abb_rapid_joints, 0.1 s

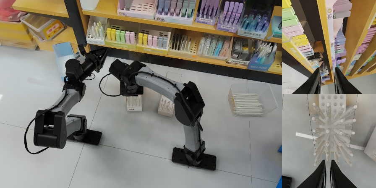R joints 64 106 96 -68 12 50, 203 63 159, 26 8 -96, 22 -97 -2, 10. L joints 6 52 21 39 33 -86, 317 213 289, 88 -47 12, -17 -8 98, 23. Camera -379 -109 1100, 52 12 -84, 21 -98 0
T_ROB_R: MoveAbsJ [64.0,106.4,95.7,-68.2,11.6,49.8], vmax, fine, tool0;
T_ROB_R: g_MoveTo 10.4;
T_ROB_L: MoveAbsJ [5.5,51.5,20.6,39.2,33.4,-86.1], vmax, fine, tool0;
T_ROB_L: g_MoveTo 23.1;

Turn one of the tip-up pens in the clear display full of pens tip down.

T_ROB_R: MoveAbsJ [64.2,107.1,95.5,-68.3,11.4,50.1], vmax, fine, tool0;
T_ROB_R: g_MoveTo 9.9;
T_ROB_L: g_MoveTo 23.6;
